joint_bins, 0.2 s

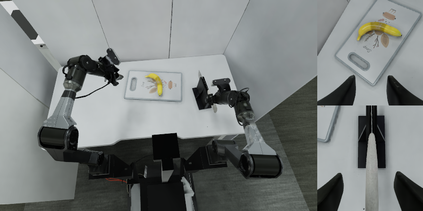R joints -5 58 -38 9 45 -18, 241 -305 178, 50 7 -86, 11 -99 -2, 59. L joints -10 84 -83 -22 65 59, 347 156 299, 39 -42 -82, -87 -45 -19, 36. Camera -164 0 942, 45 -2 -89, -8 -100 -2

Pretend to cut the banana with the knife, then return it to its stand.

128 127 127 128 130 129 153 128 128 128 128 128 128 92
